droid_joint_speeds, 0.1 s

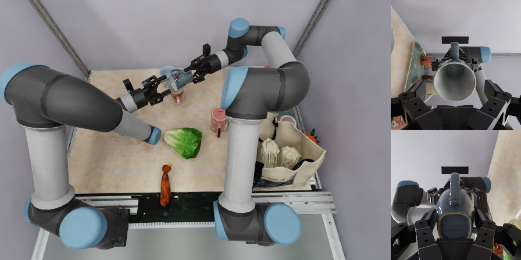R joints -185 -41 59 -19 -35 -90, 578 -13 237, -50 86 0, 0 0 -100, 55. L joints -203 -50 123 -253 -127 -90, 533 66 239, 51 -86 0, 0 -1 100, 85. Camera -7 -45 909, 44 0 -90, -2 -100 -1

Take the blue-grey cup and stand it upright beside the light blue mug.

[0.00, 0.00, 0.00, 0.00, 0.00, 0.00, 0.81, -0.09, 0.04, -0.11, 0.07, 0.09, 0.00, 0.00]
